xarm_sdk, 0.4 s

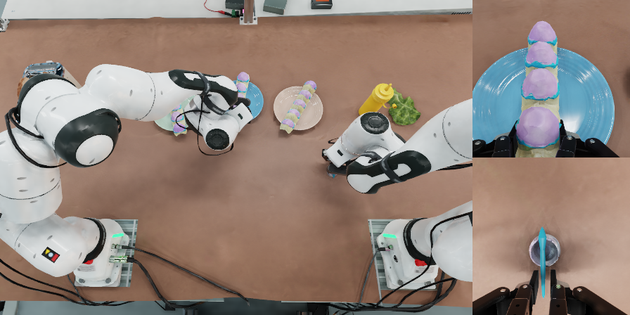R 282 -317 19, 0 0 -100, 18 98 0, 18. L 491 55 32, 65 -13 -74, -20 -98 0, 46. Camera -42 33 1046, 32 2 -95, 0 -100 -2
right.set_servo_cartesian([281.8, -316.9, 19.1, -179.7, 0.1, 169.8])
right.set_gripper_position(173)
left.set_servo_cartesian([491.0, 55.5, 32.0, 180.0, -41.9, -11.2])
left.set_gripper_position(445)

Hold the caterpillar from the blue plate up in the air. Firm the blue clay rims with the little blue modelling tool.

right.set_servo_cartesian([280.9, -317.8, 19.1, -179.7, 0.2, 170.3])
right.set_gripper_position(1)
left.set_servo_cartesian([492.0, 53.6, 33.1, 179.9, -41.9, -11.2])
left.set_gripper_position(443)
